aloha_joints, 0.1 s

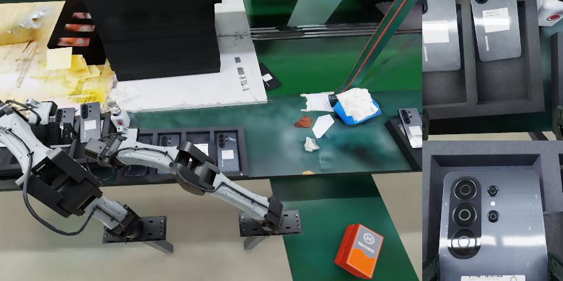R joints 69 147 132 -65 32 67, 271 238 50, 55 -4 -84, -2 -100 3, 78. L joints 49 91 85 -67 20 46, 268 451 201, 45 -2 -89, 0 -100 2, 97. Camera -157 -39 880, 49 0 -87, -4 -100 -2
[0.858, 1.584, 1.481, -1.166, 0.357, 0.802, 0.99, 1.212, 2.565, 2.308, -1.127, 0.552, 1.166, 0.80]

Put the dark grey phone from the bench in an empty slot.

[0.858, 1.584, 1.481, -1.166, 0.357, 0.802, 1.00, 1.193, 2.565, 2.269, -1.074, 0.519, 1.148, 0.38]
